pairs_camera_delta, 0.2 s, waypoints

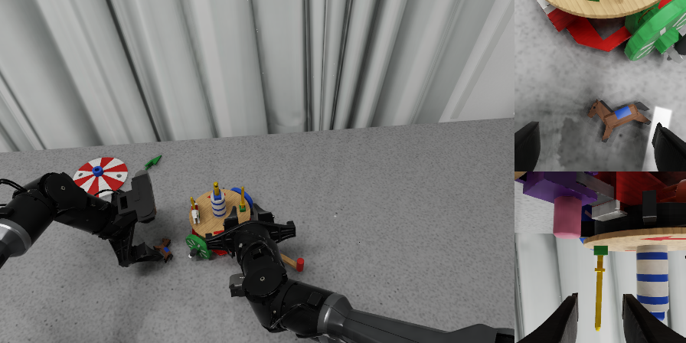R -21 75 659, -15 -42 89, -99 13 -10, 30. L -204 124 701, 44 40 80, 31 77 -56, 75. Camera 654, 0 -66 -75

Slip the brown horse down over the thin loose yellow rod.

R: grip=-1 | L: position x=+3 y=+6 z=-10 rotation rx=-1.4 ry=+2.0 rz=-0.3 grip=-1
